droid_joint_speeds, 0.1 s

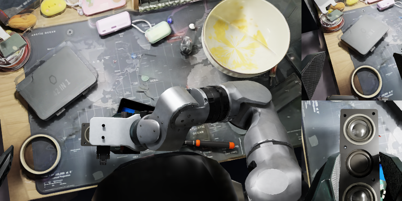R joints -55 -19 54 -29 94 76 -47, 147 80 75, 13 58 -80, 98 -20 1, 47. L joints 22 40 72 -46 -19 70 -80, 164 283 181, 75 -30 -59, -36 -93 1, 82. Camera 104 6 719, 15 -3 -99, -19 -98 0

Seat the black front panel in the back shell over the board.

[0.16, -0.79, -0.15, -0.35, 0.14, -0.25, 0.04, 0.63, 0.00, 0.00, 0.00, 0.00, 0.00, 0.00, 0.00, 0.00]
